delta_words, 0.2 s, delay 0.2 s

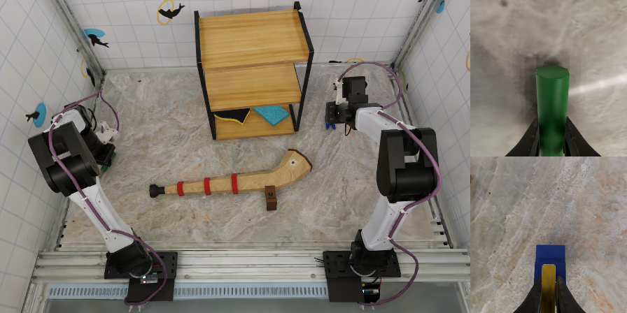R 296 864 650, -1 78 63, 100 0 2, 11. L -467 936 511, 1 100 -1, 96 -1 -28, 17. Camera 951, -3 87 49, 100 4 0

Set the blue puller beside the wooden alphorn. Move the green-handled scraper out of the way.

R left 25 up 45 near 46 tipnear 2 ccw 11 tipright 1 close 11 L right 14 up 28 away 10 ccw 15 close 14
